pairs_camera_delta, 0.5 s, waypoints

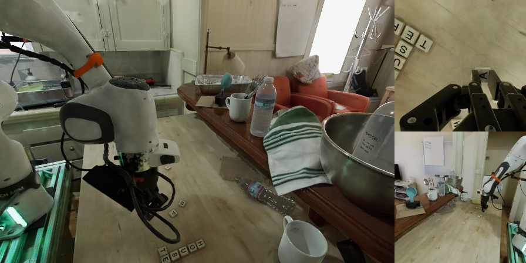R -131 216 510, -1 89 45, -84 -25 48, 17. Camera 477, 3 -89 -46

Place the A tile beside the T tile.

position x=+35 y=+36 z=-33 rotation rx=+1.5 ry=-47.3 rz=-23.3 grip=-17
